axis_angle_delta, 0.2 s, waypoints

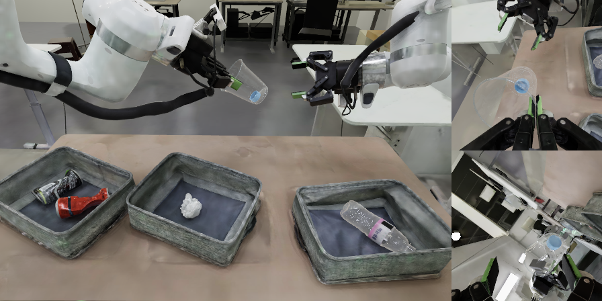R 633 -203 275, 28 93 -24, -78 7 -62, 87. L 555 -45 294, 23 -80 -55, -97 -19 -14, 4. Camera -84 -24 553, 81 0 -59, 1 -100 1

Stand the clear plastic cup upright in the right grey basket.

right position: -0.5 -6.0 -0.1; rotation: -0.90 -0.44 0.00 16.7; gripper: 8.7
left position: -4.7 -3.8 -1.9; rotation: 0.95 -0.25 -0.19 10.6; gripper: 0.0
